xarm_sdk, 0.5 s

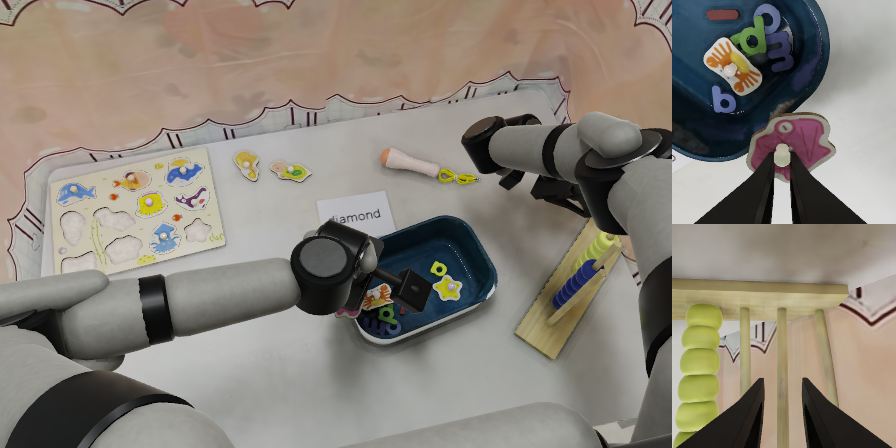R 363 -422 87, -52 -56 -65, 72 -70 3, 24. L 300 -10 114, 0 2 -100, -80 60 1, 10. Camera 19 69 871, 45 -11 -88, -23 -97 0
right.set_servo_cartesian([362.9, -422.3, 87.0, 177.2, 49.4, 43.5])
right.set_gripper_position(227)
left.set_servo_cartesian([300.5, -10.3, 113.9, 179.3, 0.6, -126.9])
left.set_gripper_position(90)

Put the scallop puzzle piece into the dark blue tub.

right.set_servo_cartesian([362.7, -422.3, 87.0, 177.2, 49.4, 43.5])
right.set_gripper_position(236)
left.set_servo_cartesian([299.7, -120.5, 72.5, 180.2, 0.0, -125.1])
left.set_gripper_position(47)
